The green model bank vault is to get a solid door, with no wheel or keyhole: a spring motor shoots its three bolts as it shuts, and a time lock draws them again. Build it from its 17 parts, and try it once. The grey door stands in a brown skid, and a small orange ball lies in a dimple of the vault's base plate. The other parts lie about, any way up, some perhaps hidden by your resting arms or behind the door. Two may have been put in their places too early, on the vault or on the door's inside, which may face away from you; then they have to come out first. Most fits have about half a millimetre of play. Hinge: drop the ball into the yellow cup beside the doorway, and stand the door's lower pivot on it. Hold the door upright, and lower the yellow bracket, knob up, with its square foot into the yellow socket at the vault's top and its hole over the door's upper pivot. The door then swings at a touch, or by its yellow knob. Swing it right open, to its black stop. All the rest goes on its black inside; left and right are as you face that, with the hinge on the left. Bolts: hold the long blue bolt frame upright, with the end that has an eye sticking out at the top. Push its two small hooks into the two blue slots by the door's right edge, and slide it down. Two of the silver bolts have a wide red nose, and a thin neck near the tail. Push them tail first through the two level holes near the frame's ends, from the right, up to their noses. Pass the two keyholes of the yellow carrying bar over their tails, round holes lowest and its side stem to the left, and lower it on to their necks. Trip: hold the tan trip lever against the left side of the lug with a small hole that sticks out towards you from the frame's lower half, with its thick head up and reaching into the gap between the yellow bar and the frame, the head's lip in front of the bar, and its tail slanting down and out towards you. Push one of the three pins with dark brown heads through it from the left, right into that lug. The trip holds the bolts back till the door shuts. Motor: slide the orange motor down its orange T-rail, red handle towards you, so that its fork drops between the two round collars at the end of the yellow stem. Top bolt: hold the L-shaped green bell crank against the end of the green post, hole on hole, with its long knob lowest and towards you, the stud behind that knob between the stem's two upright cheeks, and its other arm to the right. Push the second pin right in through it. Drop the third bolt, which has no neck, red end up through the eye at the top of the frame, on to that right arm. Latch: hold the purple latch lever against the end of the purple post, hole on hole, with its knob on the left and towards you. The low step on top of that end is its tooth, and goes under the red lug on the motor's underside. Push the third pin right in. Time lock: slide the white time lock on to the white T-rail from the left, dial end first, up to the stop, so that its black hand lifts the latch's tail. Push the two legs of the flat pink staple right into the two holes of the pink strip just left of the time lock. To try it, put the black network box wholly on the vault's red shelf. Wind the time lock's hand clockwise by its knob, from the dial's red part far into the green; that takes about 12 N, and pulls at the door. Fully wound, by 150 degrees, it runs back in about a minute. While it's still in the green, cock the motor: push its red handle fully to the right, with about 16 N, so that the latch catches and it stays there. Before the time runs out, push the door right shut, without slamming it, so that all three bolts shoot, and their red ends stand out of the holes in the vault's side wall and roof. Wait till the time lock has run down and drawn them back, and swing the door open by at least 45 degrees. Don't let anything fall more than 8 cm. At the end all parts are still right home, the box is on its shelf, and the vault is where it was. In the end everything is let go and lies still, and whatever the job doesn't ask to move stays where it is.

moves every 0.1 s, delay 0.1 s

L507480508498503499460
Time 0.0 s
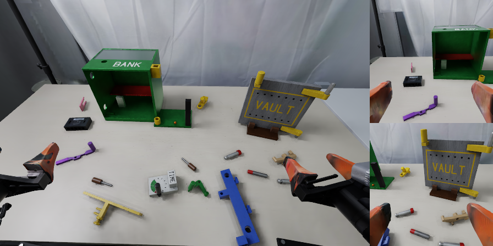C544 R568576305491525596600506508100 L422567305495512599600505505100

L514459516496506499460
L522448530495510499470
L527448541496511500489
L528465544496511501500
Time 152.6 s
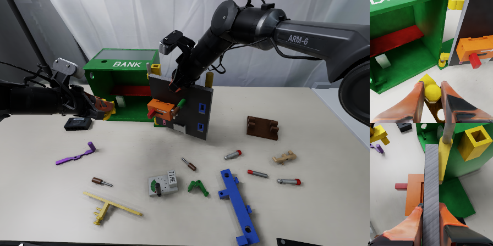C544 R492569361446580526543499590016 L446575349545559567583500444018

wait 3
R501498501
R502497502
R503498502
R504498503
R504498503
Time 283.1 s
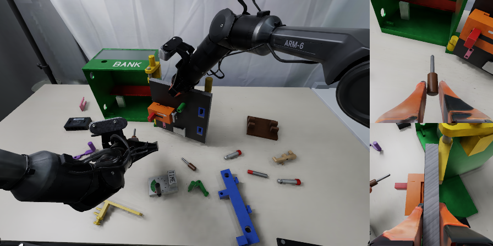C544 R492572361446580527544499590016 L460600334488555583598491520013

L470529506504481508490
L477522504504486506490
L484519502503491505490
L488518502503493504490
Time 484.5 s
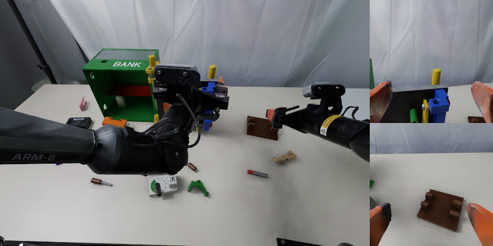C544 R577583349489549587599512506099 L509548346532493595595495468099

R516507507494510502500 L493473491507507501500
R518508506493511503500 L490471489508508503500
R521509506492513503500 L486465487510509503500
R523512505491516504500 L483462486513510505500
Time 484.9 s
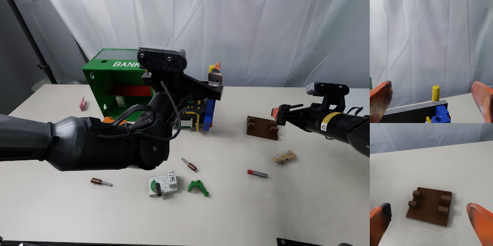C544 R583585351498554584599515492099 L505537343538484591592499461099

R524514504490517505500 L482464485515510506500
R518511503492514504500 L487474488512508506500
R517512501490514505500 L487482490512507508500
R518514499489515506500 L484486492514507511500
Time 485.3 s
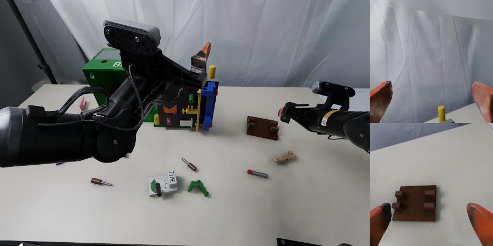C544 R590589351510562578594519473099 L499526340546472584589511455099

R518516497487517507500 L481497498514508515500
R517518495486519508500 L481506502513509518500
R513517494487518508500 L482521506507509517500
R509516493488516508500 L483531508501509516500
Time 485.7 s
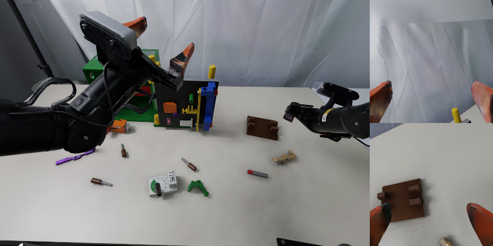C544 R596594349518574565585521452099 L492527341558469576581534452099

R506513493490512506500 L485532507498508512500
R503512493490510506500 L484535506494508510500
R501511493490510507500 L482539504490508508500
R500512493490510507500 L480542503487507507500
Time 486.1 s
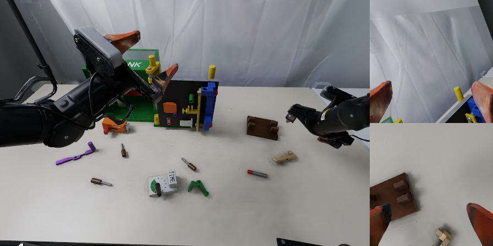C544 R598598346521581554575522438099 L485537344567480572572541445099

R499508495492506504500 L488531501490505504500
R497508494492507505500 L487531497488505503500
R496509493491509506500 L483533494486505503500
R495510493490509507500 L481535493485504502500
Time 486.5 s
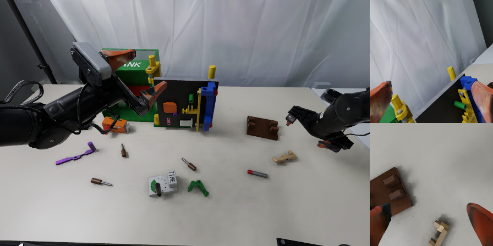C544 R597600344520586547569521431099 L480546344570490570568538437099

R493511491489510509500 L481536488482504502500
R490511489488511510500 L481536484481503501500
R490509490489509509500 L483530485483502501500
R487508489488509509500 L483529482483501501500
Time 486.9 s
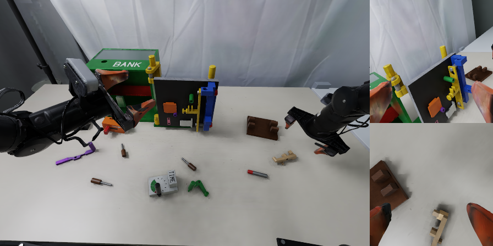C544 R595603340516593533557519420099 L473558340573506568565526428099

R485508488487509510500 L482531479481501501500
R486507490489508509500 L484528482483500501500
R483506489488508510500 L484530479482499501500
R481505489488508511500 L484530477482498501500
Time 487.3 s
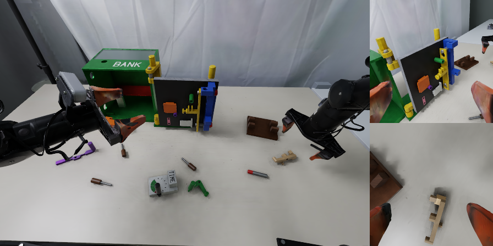C544 R591605337509597521547515413099 L468565334574517565564513424099

R482503490489507510500 L485528478483497501500
R479502489488507511500 L490519486488498501500
R478501489488507511500 L494511494494498501500
R479501490488506510500 L496506498497498501500
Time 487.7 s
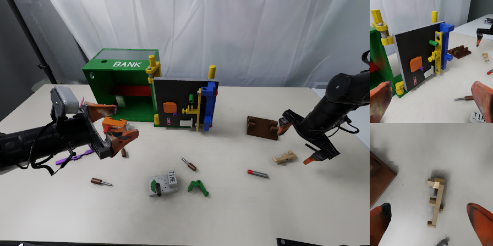C544 R586605334500599511539511409099 L465571329574525563564503423099

R481500491489505509500 L497504499
R483500493491504508500 L497504499
R486499494493503506500 L497504500
R487499495494502505500 L497505500
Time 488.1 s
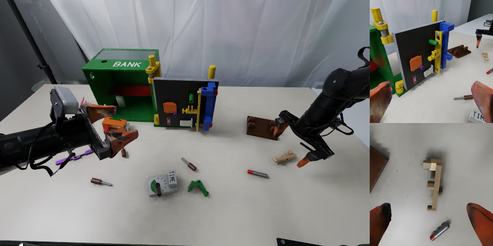C544 R580605332490599502532505405099 L465571328574525563564503424099

R488499495494502505500 L497505500
R489499495494502505500 L497505500
R489499495493502505500 L497505500
R492499496495501504500 L497505500
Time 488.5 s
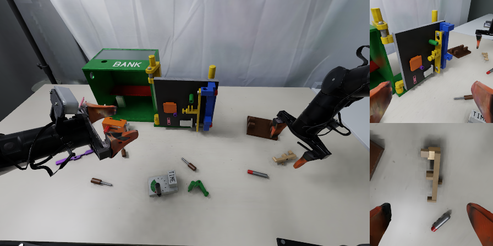C544 R577604331485599498529502404099 L465571328573525563565503424099

R495500497496500502500 L498504500
R497500498497499501500 L498502500
R497500499
R498500499
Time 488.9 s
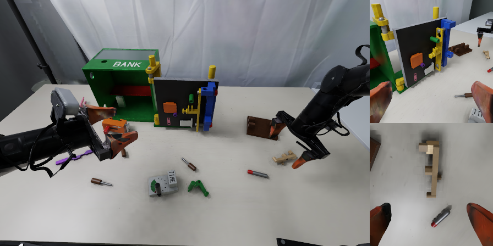C544 R576604330483599497529501404099 L465572328573527563565502424099

R498501499
R498501498
R498501498
R498500498
R498500498
R498501498
R498501498
R498500498
R496510498498500500460
R494519498499501501460
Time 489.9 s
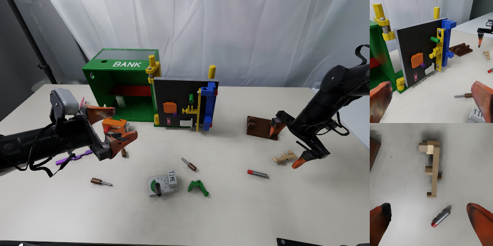C544 R576604330483599496529501404086 L464572328572527564566502425099

R495518498499500501460
R495519498499500500465
R495519498499500500478
R494519497499500500491
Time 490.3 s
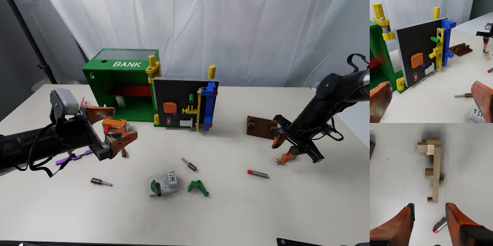C544 R575609330483599497527502404037 L464572328572527564566502425099

R495514497
R496512497
R496511497
R496512497
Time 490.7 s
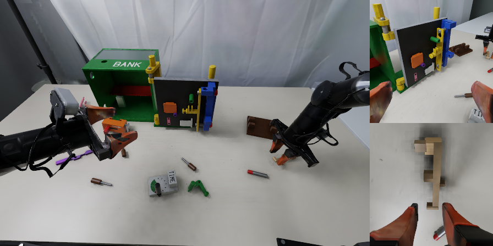C544 R575613330483599498526502403032 L464572328572527564566502425099

R496512497
R496512496
R496512496499499501500
R496509496
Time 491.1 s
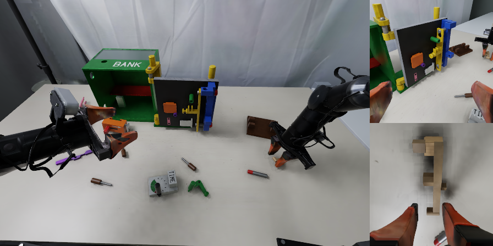C544 R574616330483599498526502403032 L464572328572527564566502425099

R497506497
R497504497
R498504496
R498503496
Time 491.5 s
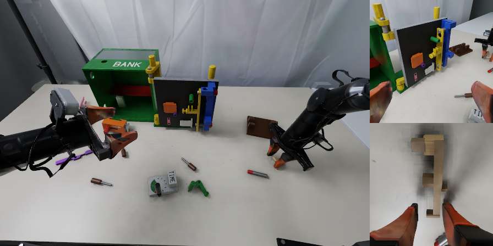C544 R574617330482598498526503403032 L464572328572527564566502425099

R498503496
R497503496
R497503496
R497503496
R498503496
R498503496
R498503497
R498503497
R498503497
R498503497
R498502497
R498502497
R499502498
R499502498
R499502498
R499501498
R499501498
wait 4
R499501499499500500468
R500501500499500500468
R500500500500500500483
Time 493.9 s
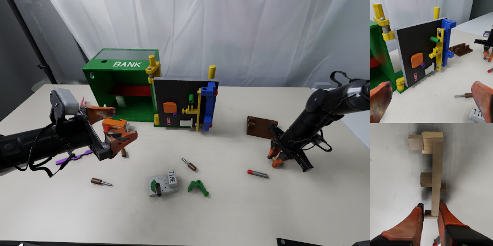C544 R573618330482598497526502404015 L464572328572527564566502425099

R500500500500500500485
R500500500500500500485
R500500500500500500485
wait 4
R506486501502499497490 L506493511501496494500
R511472503504498495490 L512485522502492488500
R510474502503498496490 L510487521502493489500
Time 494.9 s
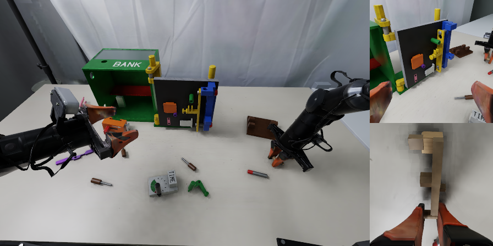C544 R574617329483599498527503404015 L465571329572524565567500426099

R517482507507496492490 L507488527502489489500
R524490512512494488490 L507488531501486487500
R530491516516492485490 L507491534500483486500
R532491518517490484490 L504496536499480486500
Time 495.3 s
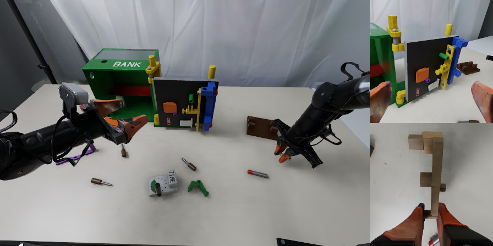C544 R579612331493600506535508407015 L469568338565514575576488436099

R530489519517489485490 L502504532497479489500
R529487519517488485490 L500509529496478490500
R526485520518488485490 L498516523494477493500
R523483520518487485490 L497522519493477495500
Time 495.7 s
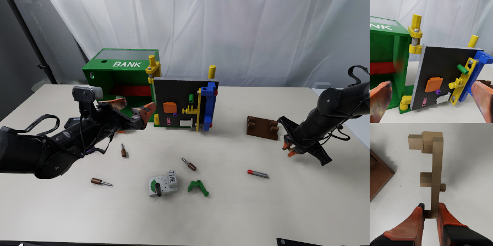C544 R586611335505598520547516413015 L470571346550512586586477454099

R520481520518486486490 L495527512492477498500
R517479520517486486490 L493532507491478500500
R514477520517485487490 L491535500491478502500
R511476520517485487490 L491537495490478503500
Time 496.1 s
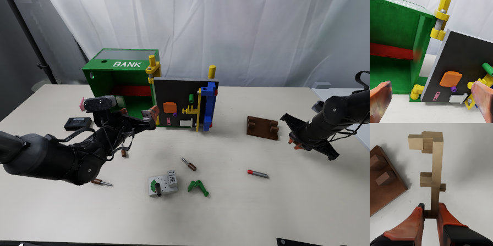C544 R592607341514591538562522425015 L469581349528521594593471479099

R507475519517484488490 L489537488490479505500
R503475517517484488490 L488536484491480506500
R502479513513489491490 L490524488494486505500
R500479512512489492490 L490522485494487506500
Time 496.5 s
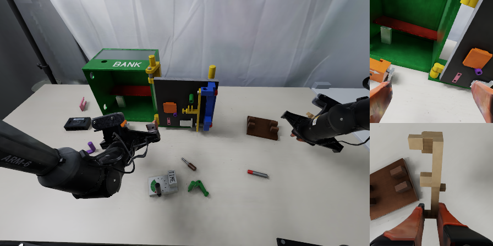C544 R593603345516583554577524441015 L466594344506534594597475503099

R498478512513489493490 L489523481494486507500
R498480510512490494490 L491521483494488507500
R495479510512489494490 L488522479494488508500
R493478510513488493490 L487522475494488508500
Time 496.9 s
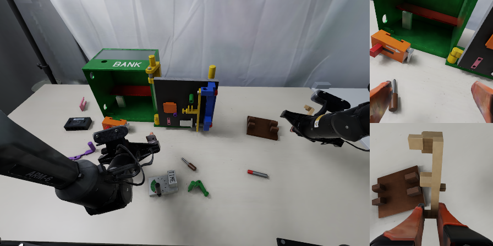C544 R592599348514576564585524453015 L462601338490542590597482519099

R493479509512489493490 L489521476494489508500
R492478508512488494490 L486519474494488508500
R490477507512488494490 L485519470494487509500
R489478506512488495490 L486518470494488509500
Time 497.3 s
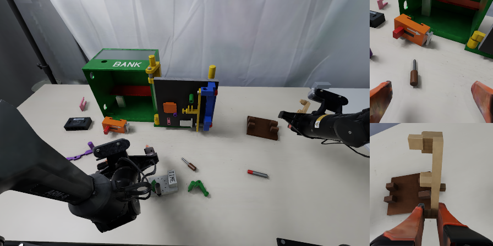C544 R588595349508568573593522469015 L458610328474548584594492533099

R484477505513486495490 L490511481496492507500
R480475504514483494490 L494504492499496505500
R475474501515481494490 L498500499501499503500
R472473499516479494490
